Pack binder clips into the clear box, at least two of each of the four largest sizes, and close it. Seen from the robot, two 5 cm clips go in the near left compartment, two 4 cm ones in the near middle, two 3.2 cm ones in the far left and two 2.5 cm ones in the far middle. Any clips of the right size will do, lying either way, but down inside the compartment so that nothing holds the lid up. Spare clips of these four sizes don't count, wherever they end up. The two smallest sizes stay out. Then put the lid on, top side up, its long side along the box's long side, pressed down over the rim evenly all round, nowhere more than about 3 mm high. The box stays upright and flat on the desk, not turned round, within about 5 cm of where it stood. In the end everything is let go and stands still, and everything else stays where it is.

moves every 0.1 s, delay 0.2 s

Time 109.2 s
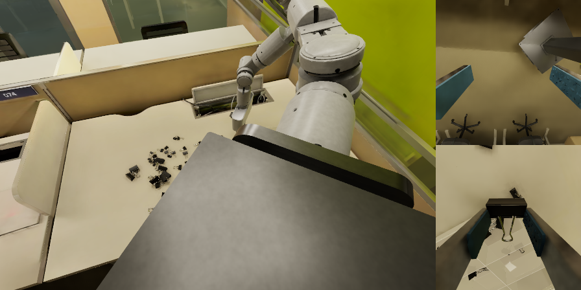C554 R530696414505599513545486588040e559557398 L359621186506600502593494536094e372586139 E437552

R555492449495525504490e548483477
R540492453495521504490e538487479
R528493463496515502490e527490484
R515496478498509501490e516495490
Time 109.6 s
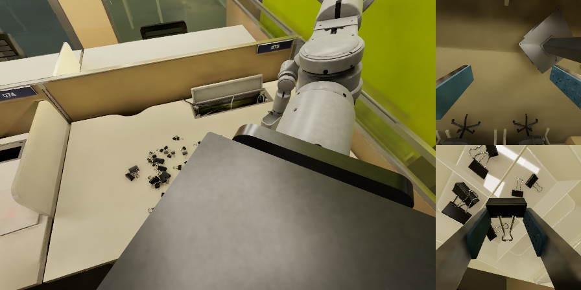C554 R557692393501600503576497565040e582549389 L359621186506600503593494536094e372586139 E437552

R500498494499503502490e506499496
hold
hold
hold
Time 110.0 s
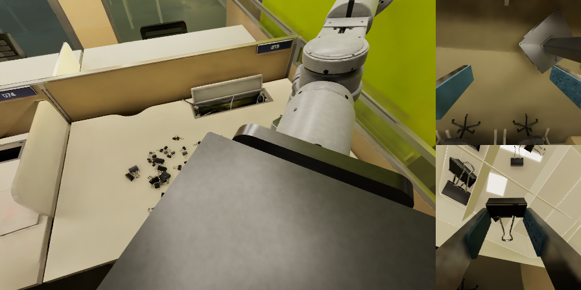C554 R564691384500600500584500555040e589546385 L359621186506600503593494536094e372586139 E437552

hold
R500506500
R499512500
R499513499
R500513499
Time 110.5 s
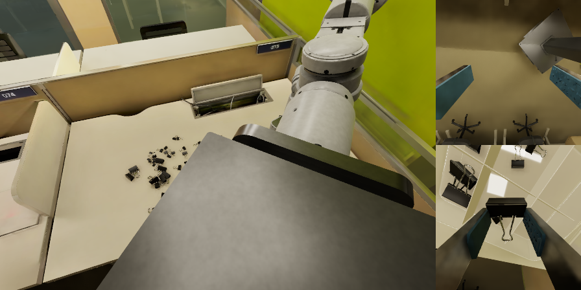C554 R563692385499600500584501554040e586547387 L359621186506600503593494536094e372586139 E437552

R500514499
R500514499
R500508499
R500508499
